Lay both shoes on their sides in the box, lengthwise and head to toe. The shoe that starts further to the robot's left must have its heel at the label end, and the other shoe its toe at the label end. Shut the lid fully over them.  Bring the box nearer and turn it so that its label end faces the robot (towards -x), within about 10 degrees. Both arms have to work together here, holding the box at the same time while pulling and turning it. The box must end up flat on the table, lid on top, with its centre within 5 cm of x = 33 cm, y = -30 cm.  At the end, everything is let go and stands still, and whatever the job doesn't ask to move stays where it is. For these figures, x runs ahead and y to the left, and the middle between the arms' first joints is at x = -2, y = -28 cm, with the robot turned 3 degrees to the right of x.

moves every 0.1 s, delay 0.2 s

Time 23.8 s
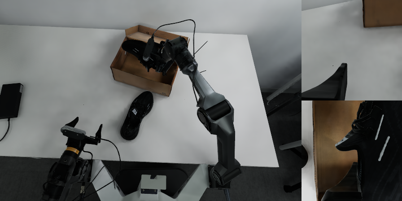C566 R510680378480587544533463587077 L434697306519538591596513475100

R500471506508499503490
R501475505507499502490
R501481503505499502490
R500486502504499501490
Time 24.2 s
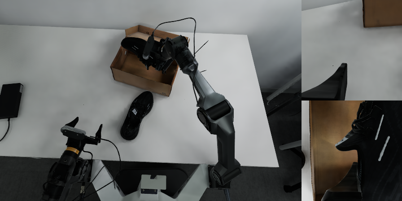C566 R509677379479586547533461586077 L434697306519538591596513475100

R500492501
R500497501
hold
hold
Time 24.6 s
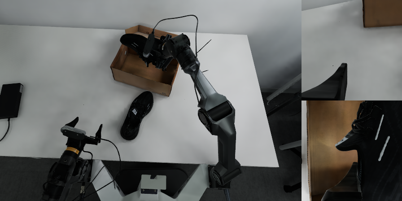C566 R509673380478584550533458585077 L434697306519538591596513475100

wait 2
R502514506498500499490
R504528512496500498490
R505532513495500497490
R507541514493501497490
R508545514492501497490
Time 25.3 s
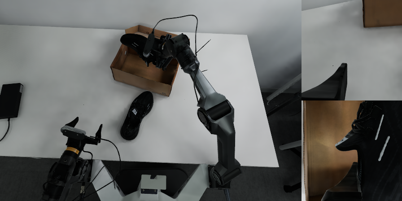C566 R510675382478584550532458585077 L434697306519538591596513475100

R507537511493500498490
R508538511494500499490
R509539511495500499490
R507530508496500500490
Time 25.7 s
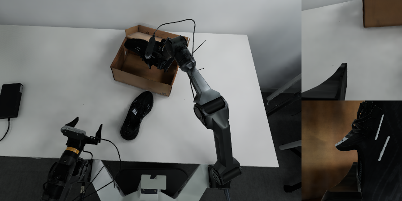C566 R512687386481587545531461587077 L434697306519538591596513475100

R508533507496500500490
R509533506496500500490
R508532506497501501490
R507531504497501500490
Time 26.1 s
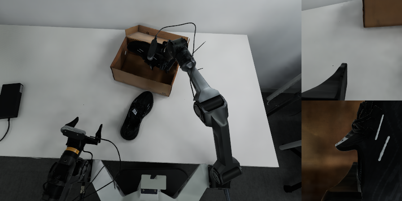C566 R515694390482588545530462587077 L434697306519538591596513475100

R506528502496501500490
R505526501496500500490
R504522500496500501490
R504521499497501501490
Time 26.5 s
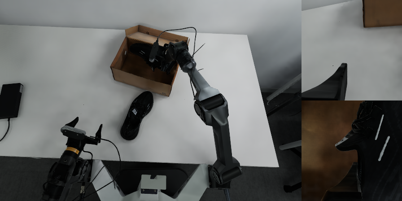C566 R517700392482588545530462587077 L434697306519538591596513475100

R504521499497501501490
R503520498496501500490
R504518499497501500490
R504517498497501500490
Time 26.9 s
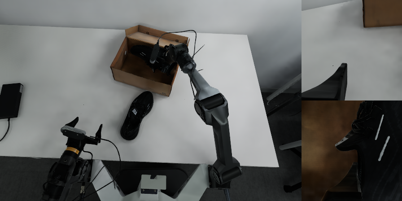C566 R518703392481588544530462587077 L434697306519538591596513475100

R503516498497501501517
R503514498496501501517
R504512498496501500511
R504513496495501500500
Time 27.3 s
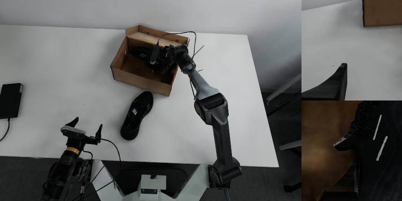C566 R518705393481588545529462588081 L434697306519538591596513475100

R503515494495501500500
R503516493494501499500
R503516493495501499500
R503514494495501499500
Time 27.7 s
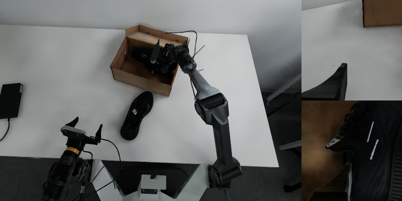C566 R518704394480587546530461587093 L434697306519538591596513475100

R503512495496501499500
R502509497
R501505498
R501502498
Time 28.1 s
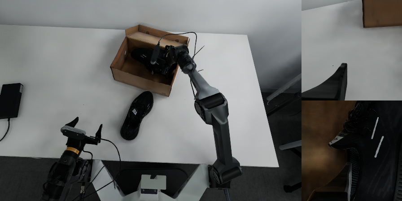C566 R518707393481588543531463588093 L434697306519538591596513475100

R500501499
hold
hold
hold
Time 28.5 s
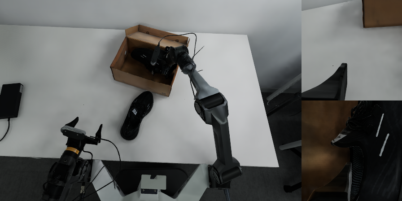C566 R518708392481589542531464588093 L434697306519538591596513475100

R503486494
R506472488
R508460485
R508451486503500501500
R508455488
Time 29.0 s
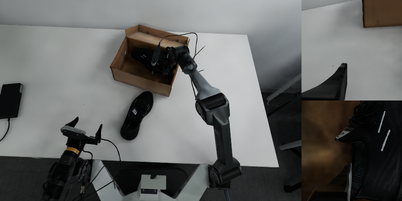C566 R519705390482589541531465589093 L434697306519538591596513475100

R508457487502502501500
R509458485501503502500
R509458485501505502500
R509466485499511503495
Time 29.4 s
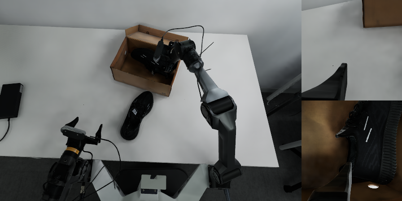C566 R521691386481588543532464588093 L434697306519538591596513475100

R509475485497517505495
R507486487496521506492
R505494489495522505494
R504499490495522505492
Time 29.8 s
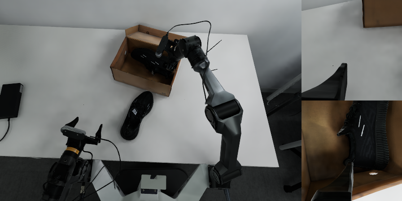C566 R524681381483588543546468583087 L434697306519538591596513475100

R503501489496522505495
R503500489497522505493 L507490499492503499492
R503499490497522505495 L514481498485506498492
R503498492498522505493 L521474499479509497488
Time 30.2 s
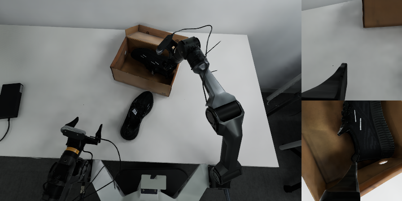C566 R526683377488591541568477570078 L434696306519539590596513475098

R504498492498522505495 L526474500477510497491
R504499491499523505492 L528477502476509498488
R504499490499523505494 L530480503475509499492
R504498490500523505493 L534485504475508500488
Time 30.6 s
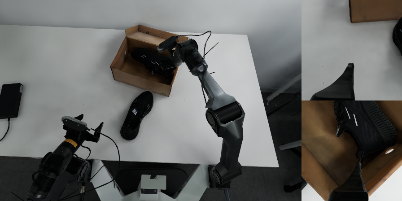C566 R527684375494592539585485550069 L441688306527556578593506464083

R503497491500522505495 L536488504475509502491
R503497492501522505493 L539494504475508503488
R504497492501522504495 L539498505476508506491
R504497492501522504492 L543504502477508506488
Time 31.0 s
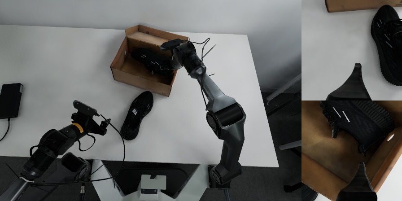C566 R528685372499592538596491525060 L452681308533575557588497453067

R504497492502522504494 L543508501477508506491
R503497494502515503500 L531508499483505505500
R503496494502514503495 L531511496484505505491
R503496494502513502495 L532514495485505506492
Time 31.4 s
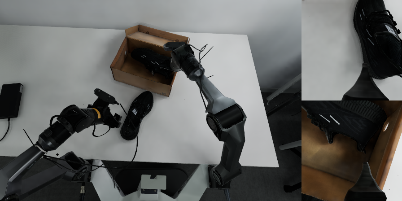C566 R529686369504593537600496499052 L465682309530589534584492446053

R503496495502513502500 L532514495485505506500
R503496495502512502495 L527513494487504506491
R503496495502509501495 L522512493490503505491
R502495496502507501500 L518510493492502504500
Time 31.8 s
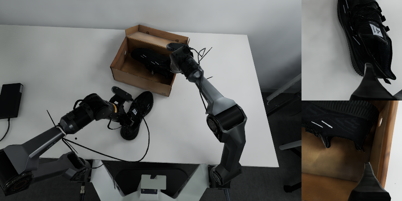C566 R530687368507593537599500483046 L475686309524595518581490443043

R501495497502505500500 L515508493493502504500
R501495497502504500500 L512507494493501503500
R501495497502503499500 L510506494494501503500
R501495497502503499500 L509506494495501502500
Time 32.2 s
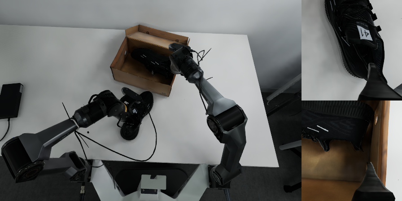C566 R531687367508593537597502474043 L480689308521597511580490441037

R501495498502502499500 L509505495495501502500
R501495497502502500500 L509505495495501502500
R501495498 L508504495495501502500
R501495499 L505503495496500502500
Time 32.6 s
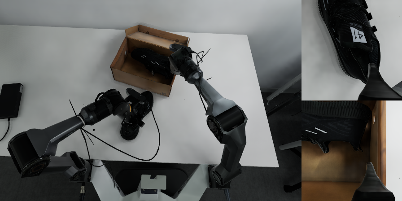C566 R531687366510592537595502469043 L483691307518598507579489440037

R500495500 L503502496497500501500
R500494500 L502501496
R499495500 L501501496
R499497500 L501501496
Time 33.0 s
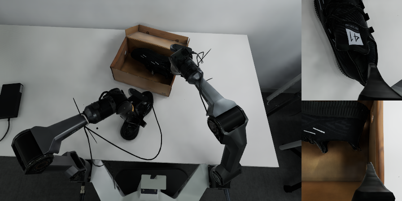C566 R531687366510592537595502468043 L485691307517598505579489440037

L501501497
L501501498
hold
hold
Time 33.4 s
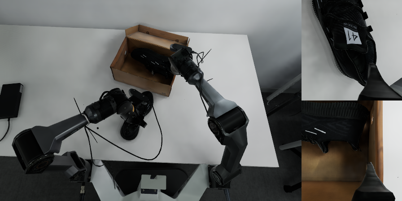C566 R531686366510592538595502469043 L485692306517598504579489440037

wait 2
L503514499501500506500
L506528498501499511500
L506536499502499512500
L504535502503500510500
L502525503503500506500
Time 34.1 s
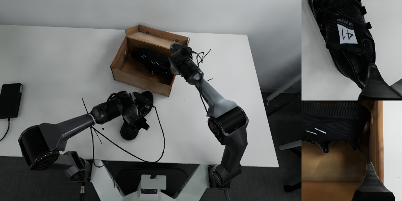C566 R531686366510592539595502469043 L487697304510600502580493440037

L500521503503500503500
L499519503
L499519503
L499514503
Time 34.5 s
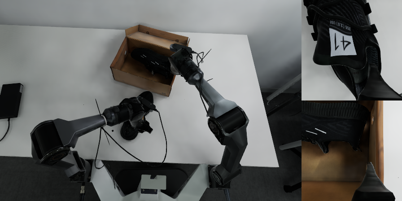C566 R531686366510592539595502469043 L488705304503600504581500441037

L498512502
L498511502
L498512502
L498512502
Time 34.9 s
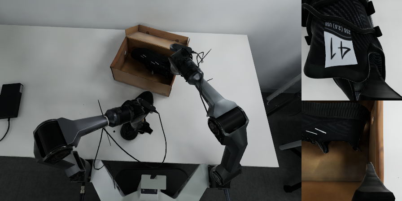C566 R531686366510592539595502469043 L488709304503600504581500441037

L497513502
L497514503
L497512503501501501463
L497512503501501501463
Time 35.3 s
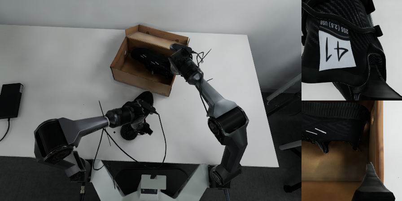C566 R531686366510592539595502469043 L488710303503600504581500441036

L500511501500501500479
L504511497499501498491
L504511497499501498491
L504511497499501498491
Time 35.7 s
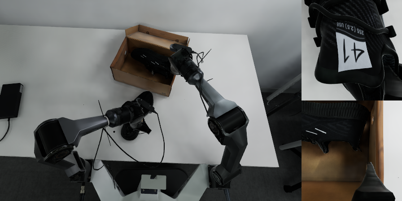C566 R531686366510592539595502469043 L486711305500600506580503441009

L504511497
L504511497
L504511497
L504511497
L504511497
L504511497
L504511497
L504511497
L504511497
L504511497
L504511497
L504511497
L504511497
L504511497499500498527
L504511497499500498527
L503510497499500499519
L497510500
L495510501
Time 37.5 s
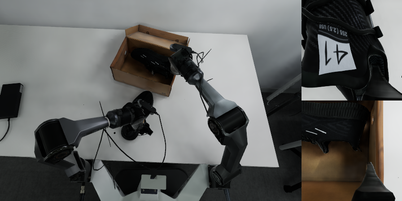C566 R531686366510592539595502469043 L489711304503600506580501439034

L495510501
L495511501
L494496503499499499500
L493481505498499496500
L492469505498499494500
L492458505499500492500
L492453504500501491500
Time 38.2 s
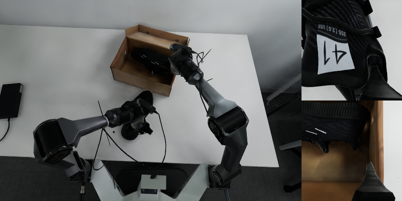C566 R531686366510592539595502469043 L488709304506600504580498440035

L492453501500502491500
L493468499501502494500
L495483499501501497500
L496493500
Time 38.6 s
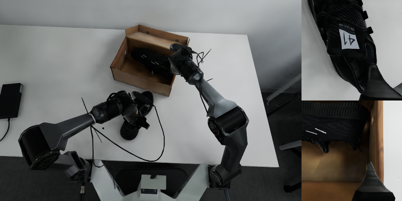C566 R531686366510592539595502469043 L487695305514599502580490441035

L498496502
L499496502
L499496502
L499496501
L499497501
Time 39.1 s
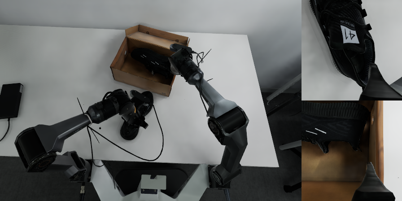C566 R531686366510592539595502469043 L486693305515599502580489441035

hold
hold
hold
hold
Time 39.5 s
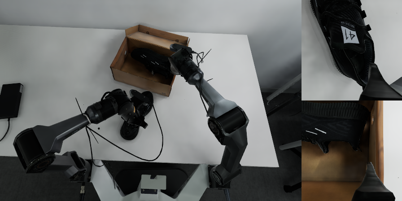C566 R531686366510592539595502469043 L486692305516599503579489440035

L502514499500500505500
L505528498501500511500
L505538498501499512500
L505540500502499511500
L503531501502499507500
L501526501501500505500
L500524500501500503500
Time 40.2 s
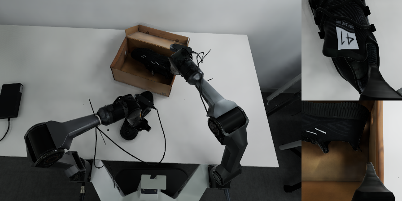C566 R531686366510592539595502469043 L487701304506600504580498440035

L500524500
L500519500
L500517499
L499516499
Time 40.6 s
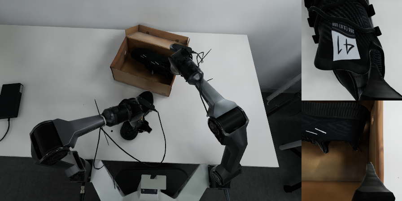C566 R531686366510592539595502469043 L487706305504600505581500441035

L498518499
L498518499
L497519499
L496520500499500503500
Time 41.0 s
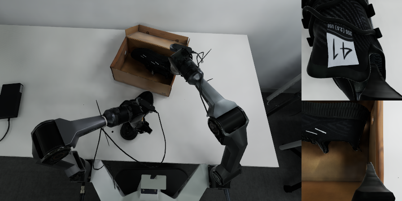C566 R531686366510592539595502469043 L488708304505600505580499441035

L495517500499500503464
L495515499499500504464
L498514497499501503480
L501513495498501502491
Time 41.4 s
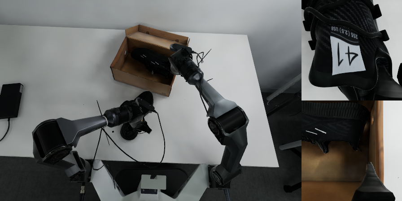C566 R531686366510592539595502469043 L487710306504600507581501441015

L501513495498501502491
L501512495498501502491
L501512495
L501512495
L501512495
L501511495
L501512495
L500512495
L500511495
L501512495
L501512495
L501512495
L501512495
L501512495
L501511495
L501511495498501501528
L500512495498501501528
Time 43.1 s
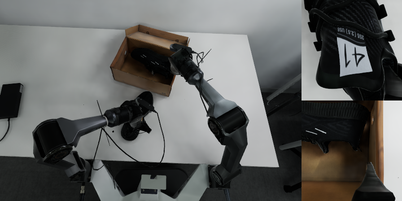C566 R531686366510592539595502469043 L487710306504600507581501441009

L499512496498501502519
L495512500499500503500
L494512501499499503500
L494512501499499503500
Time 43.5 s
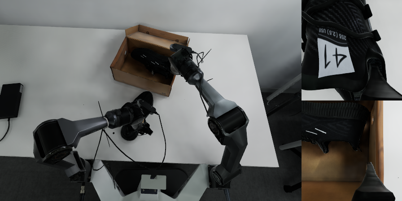C566 R531686366510592539595502469043 L489710304505600506580500439034

L494512501499499503500
L493497502498499500500
L493483504498499498500
L491470504498499496500
L492460505499499494500
L492454503500500492500
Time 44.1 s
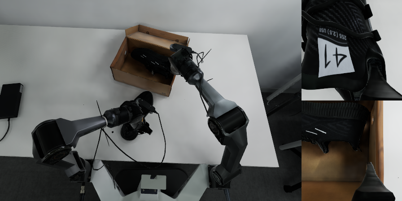C566 R531686366510592539595502469043 L488708304507600505580497440035

L493453500499501492500
L494468498499501495500
L496483498
L497494499
